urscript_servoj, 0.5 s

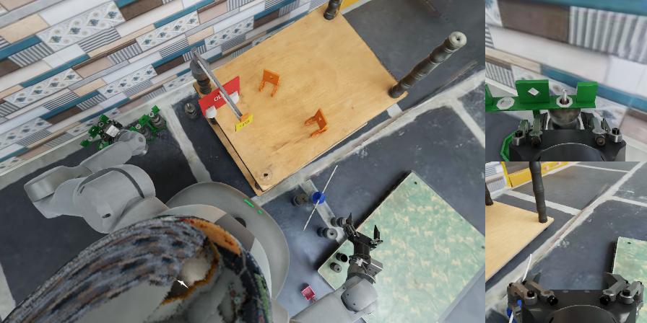R joints -83 80 54 107 -2 -27 -39, 427 -328 240, 79 23 -57, 26 -97 -2, 97. L joints 98 -52 -36 -72 -94 -32 -50, 19 760 96, -14 81 -57, 98 17 0, 51. Camera 128 8 1257, 16 14 -98, 67 -75 0
servoj([-1.4485, 1.3905, 0.9376, 1.8614, -0.0435, -0.4705, -0.6857]) # right
rq_move(0) # right
servoj([1.7119, -0.9052, -0.6279, -1.2594, -1.6461, -0.5565, -0.8757]) # left
rq_move(121) # left

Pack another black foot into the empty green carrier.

servoj([1.6833, -0.9548, -0.6724, -1.2279, -1.5882, -0.5188, -0.8648]) # left
rq_move(87) # left
